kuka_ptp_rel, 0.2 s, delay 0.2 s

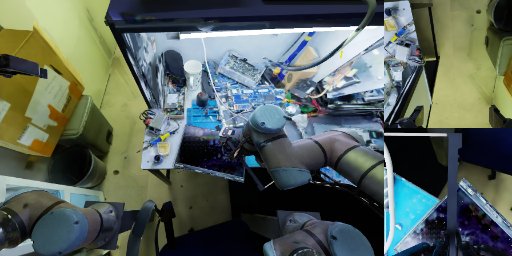R joints 109 -100 136 -125 -90 -13, 277 -153 92, 0 0 -100, -55 84 0, 10. L joints 72 -127 111 -102 -82 -14, 366 448 433, 49 -2 -87, 2 100 -1, 88. Camera 81 14 748, 42 4 -90, 5 -100 -2

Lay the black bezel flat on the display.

R: PTP_REL {A1 3.75, A2 2.60, A3 -1.30, A4 -1.28, A5 -0.04, A6 -8.28}
R: GRIP(0.2)
